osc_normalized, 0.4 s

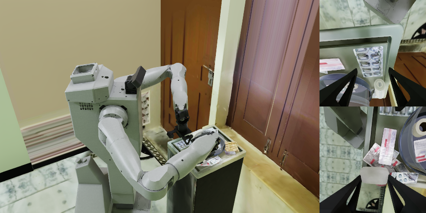R 490 -184 63, -23 26 -94, 75 66 -1, 61. L 404 29 29, 11 5 -99, -48 88 0, 78. Base. Head -6 47. Camera 311 -1475 1309, -3 82 -56, 100 4 0

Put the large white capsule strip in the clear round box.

[0.000, 0.000, 0.000, 0.000, 0.000, 0.000, -0.26, 0.014, 0.006, -0.012, -0.001, -0.004, 0.055, -0.72, 0.000, 0.000, 0.000, 0.000, 0.000]
